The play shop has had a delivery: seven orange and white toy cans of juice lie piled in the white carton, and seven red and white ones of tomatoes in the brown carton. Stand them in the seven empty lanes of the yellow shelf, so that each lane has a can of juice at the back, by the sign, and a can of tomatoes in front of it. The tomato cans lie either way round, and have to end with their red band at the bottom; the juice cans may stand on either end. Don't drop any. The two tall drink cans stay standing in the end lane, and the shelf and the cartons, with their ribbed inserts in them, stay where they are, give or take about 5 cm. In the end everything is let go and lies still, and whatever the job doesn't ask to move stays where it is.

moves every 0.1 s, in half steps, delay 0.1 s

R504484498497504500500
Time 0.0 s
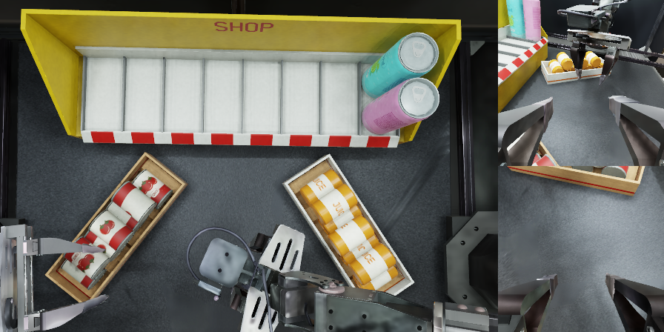C587 R502655220458591504463487408054 L458631223596526507489515598054

R508470499496510499500
R517446501487530497500
R523426504480548496500
R530410517471570497500
R541406529465586495500
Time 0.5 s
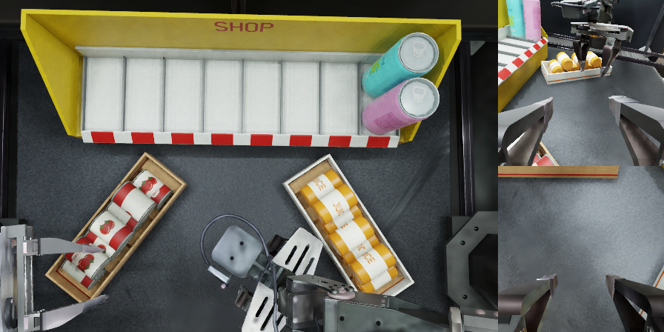C587 R508649219466594503438480424054 L458631223596526507489515598054

R549400544463596495494
R554396550463600495494
R556392552463600495500
R554392550463598495500
R556424549464598493500
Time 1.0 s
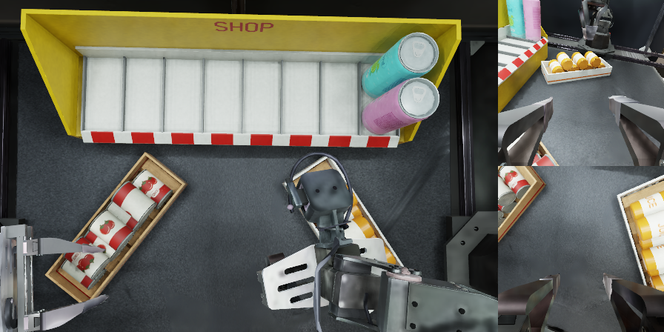C587 R521630228476597498403475498048 L458631223596526507489515598054

R558456549465598492500
R556506549465596495500
R551544551465596495500
R554580548470586493500
R558596543472574493500
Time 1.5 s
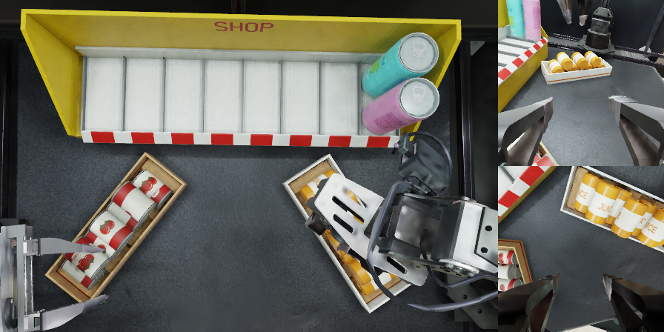C587 R533633238478597489429492570048 L458631223596526507489515598054

R556584533481548495500
R549564528487528497500
R534542518494512498500
R522526511
R510532503
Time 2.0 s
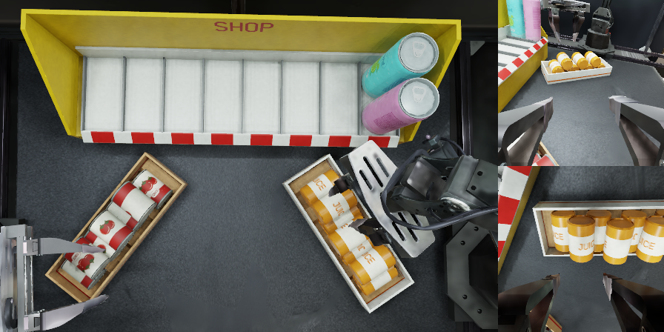C587 R542647243478597485447501585048 L458631223596526507489515598054

R504542501498498499500
R503542500
R503536500
R504522501
R503512503
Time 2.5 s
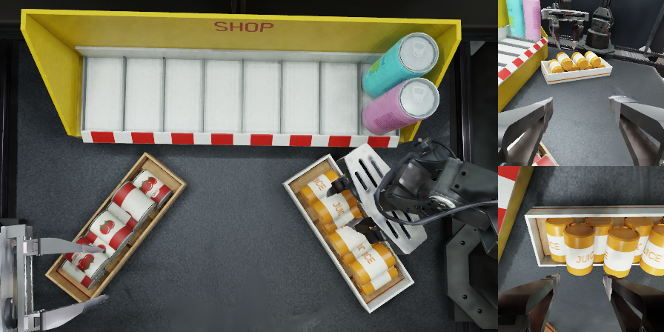C587 R542653242478596485446501584048 L458631223596526507489515598054

R503506503
R503506503
R503504503
R503504503
R503504503
R502502501
hold
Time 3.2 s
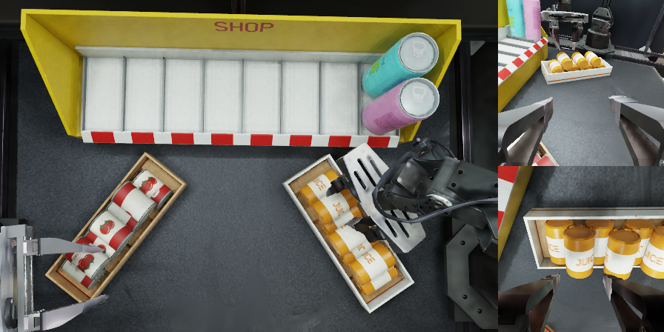C587 R542654243479596485446502584048 L458631223596526507489515598054

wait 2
R502506501
R502512501
R502516501
R500516500
R500516500
R501516498
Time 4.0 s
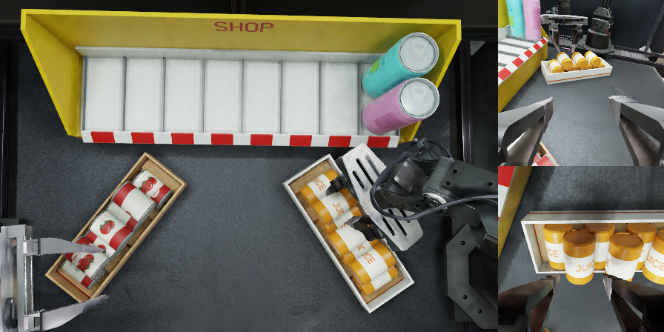C587 R542657243479597484446502584048 L458631223596526507489515598054

R500516500
R500516500
R500518500
R500518500
R500516500
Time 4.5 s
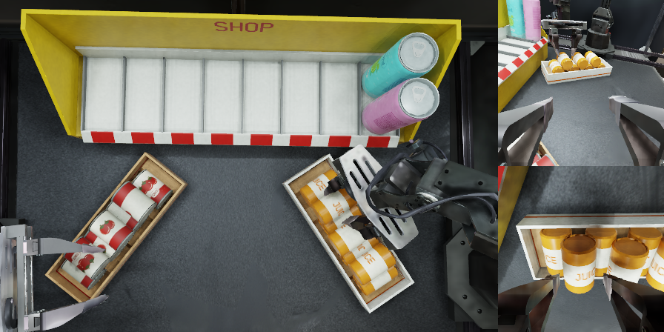C587 R543660243479597484446502584048 L458631223596526507489515598054

R500514500
R500512500
R503512500
R501512498
R500512500
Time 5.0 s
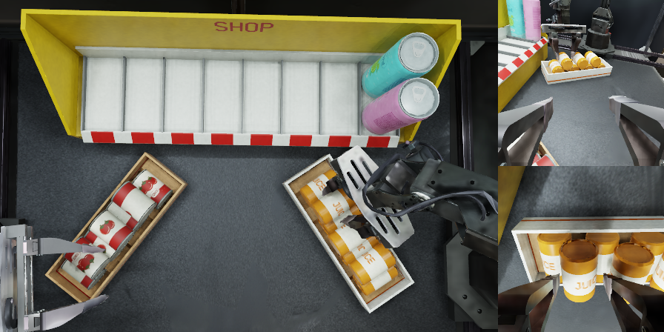C587 R543663243479597484446502584048 L458631223596526507489515598054

R500512500
R501512498
R500512500
R500512500
R501512498
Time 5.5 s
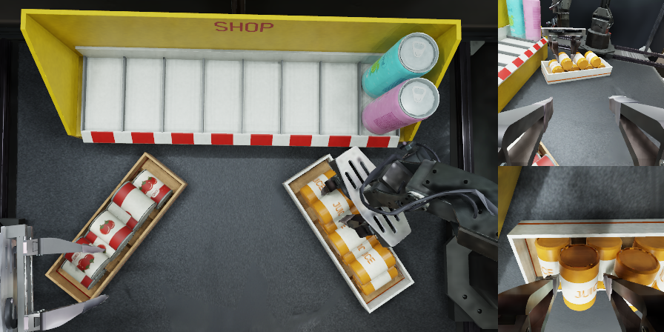C587 R543666243479597484446502584048 L458631223596526507489515598054

R500512500
R500500500
R500500500
R500500500
R499496502
R499496502
R500496500
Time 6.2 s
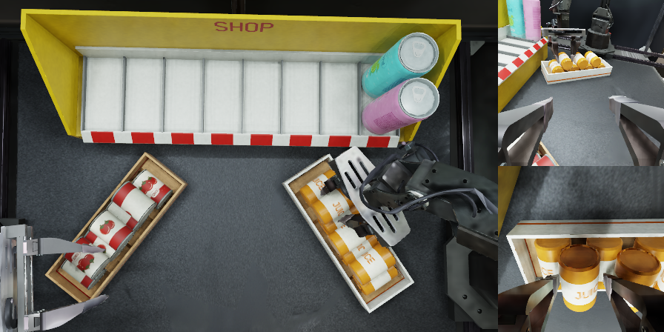C587 R543666243479596484446502584048 L458631223596526507489515598054

R499496502
R499496502
R499496502502500501480
R499496502502500501480
R499496502500500500488
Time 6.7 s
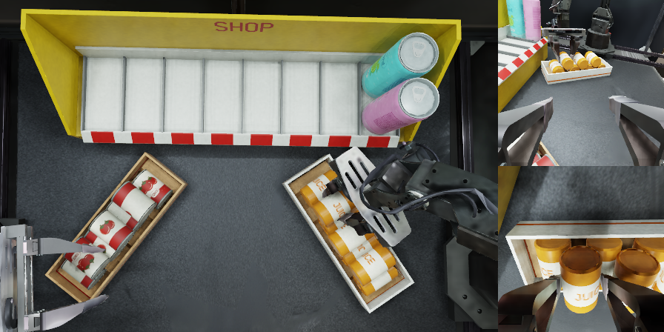C587 R543666243479596484446502584041 L458631223596526507489515598054

R500496500500500500488
R499478502500500500488
R499462502
R499432502
R497410500502502501490
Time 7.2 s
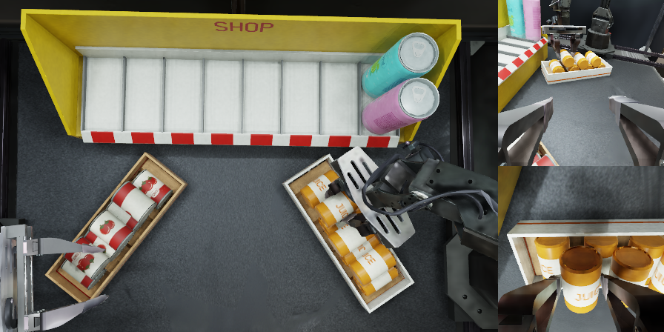C587 R544661242481597483446503584041 L458631223596526507489515598054

R496390502
R496380499
R481384497507490504490
R470390496513482506490
R433418509532468506490
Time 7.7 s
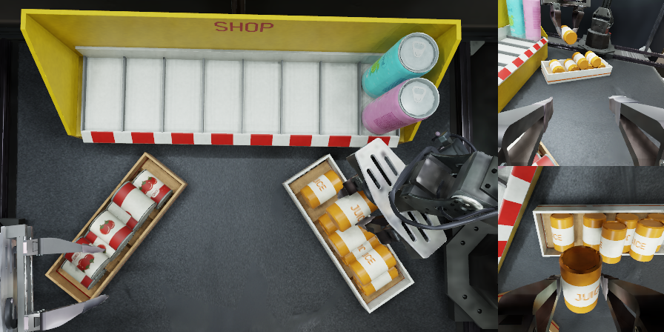C587 R542638243481597486443500582041 L458631223596526507489515598054

R403442526546456507490
R370466543563444506490
R353480557576436506490
R346484566583432504490
R346482569586432504490
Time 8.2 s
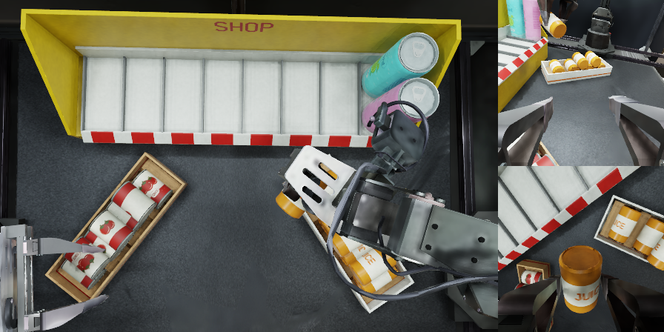C587 R517632253476594523416468545041 L458631223596526507489515598054

R348482573587436502490
R349478575587436502490
R349474575588438501490
R349472572589438499490
R353472576589442496490
